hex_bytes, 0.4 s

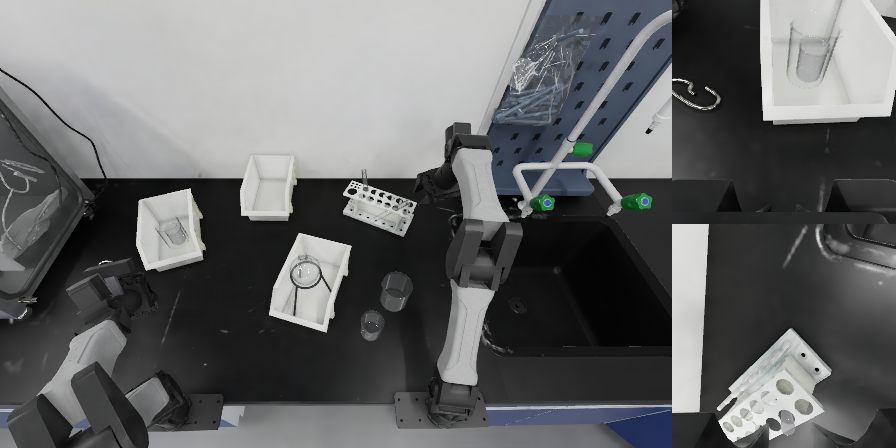R 231 651 617, -5 93 37, 27 37 -89, 36. L -484 759 358, -17 60 78, 97 -6 25, 22. Camera 812, 0 78 62, 100 0 0

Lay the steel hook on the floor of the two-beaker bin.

8048007FF80080080083F8115AF9C4913808745B47
